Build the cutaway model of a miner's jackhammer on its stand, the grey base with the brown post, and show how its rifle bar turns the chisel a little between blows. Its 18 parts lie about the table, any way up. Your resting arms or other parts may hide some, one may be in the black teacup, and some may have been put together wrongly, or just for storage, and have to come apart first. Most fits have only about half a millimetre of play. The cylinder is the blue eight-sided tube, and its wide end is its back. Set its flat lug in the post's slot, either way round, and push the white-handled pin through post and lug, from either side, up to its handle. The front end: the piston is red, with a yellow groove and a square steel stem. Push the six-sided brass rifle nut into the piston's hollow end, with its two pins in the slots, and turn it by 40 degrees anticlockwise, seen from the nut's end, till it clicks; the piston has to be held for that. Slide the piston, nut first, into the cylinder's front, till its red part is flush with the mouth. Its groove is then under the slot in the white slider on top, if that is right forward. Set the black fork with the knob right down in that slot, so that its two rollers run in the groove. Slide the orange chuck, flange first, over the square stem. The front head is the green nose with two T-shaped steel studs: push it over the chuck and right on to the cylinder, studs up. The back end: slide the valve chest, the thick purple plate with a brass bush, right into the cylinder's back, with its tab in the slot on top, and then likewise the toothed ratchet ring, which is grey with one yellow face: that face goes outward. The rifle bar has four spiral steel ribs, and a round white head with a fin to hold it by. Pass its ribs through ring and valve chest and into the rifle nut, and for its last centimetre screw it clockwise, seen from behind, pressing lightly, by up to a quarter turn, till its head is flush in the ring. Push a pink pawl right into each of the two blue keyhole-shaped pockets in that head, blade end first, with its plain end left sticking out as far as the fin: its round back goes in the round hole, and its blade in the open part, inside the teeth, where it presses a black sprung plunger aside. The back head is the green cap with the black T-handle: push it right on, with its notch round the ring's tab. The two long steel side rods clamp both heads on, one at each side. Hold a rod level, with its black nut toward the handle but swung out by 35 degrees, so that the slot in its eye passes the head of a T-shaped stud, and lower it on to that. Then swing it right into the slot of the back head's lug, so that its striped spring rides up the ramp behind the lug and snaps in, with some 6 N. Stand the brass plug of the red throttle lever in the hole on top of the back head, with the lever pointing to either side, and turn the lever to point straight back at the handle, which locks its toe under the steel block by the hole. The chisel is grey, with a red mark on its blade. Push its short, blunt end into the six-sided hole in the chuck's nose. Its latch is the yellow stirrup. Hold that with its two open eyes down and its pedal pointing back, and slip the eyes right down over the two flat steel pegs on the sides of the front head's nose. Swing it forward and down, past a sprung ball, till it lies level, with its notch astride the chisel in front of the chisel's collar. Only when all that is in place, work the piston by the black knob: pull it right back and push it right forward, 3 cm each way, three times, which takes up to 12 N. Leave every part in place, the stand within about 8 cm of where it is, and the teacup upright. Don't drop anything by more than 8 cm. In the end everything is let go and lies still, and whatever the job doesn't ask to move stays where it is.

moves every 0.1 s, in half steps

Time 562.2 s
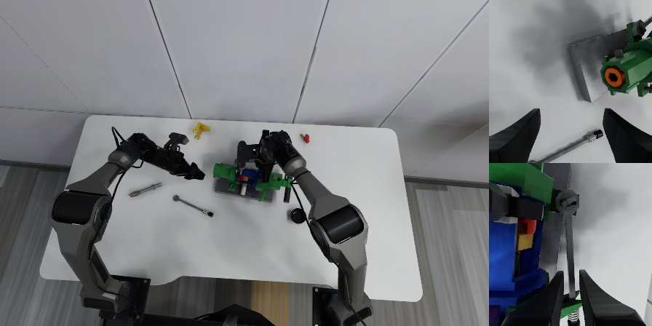C567 R509721339487597520502480598015 L455724329558581495572446456070

hold
hold
R500496500500494498500
R500496500500494500500
R500496500500494500500
R498496500
R498496500
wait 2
R498496500
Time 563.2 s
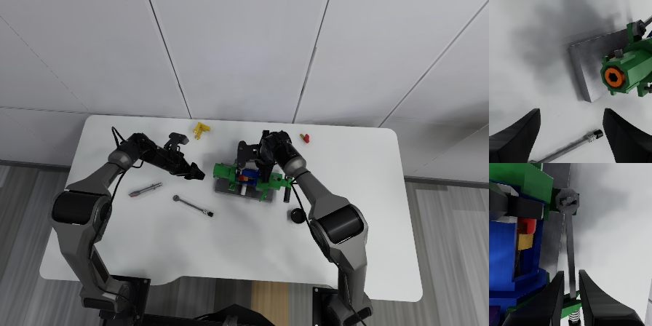C567 R509721339487597520502480598015 L455724329558581495572446456070

R498496500
hold
hold
hold
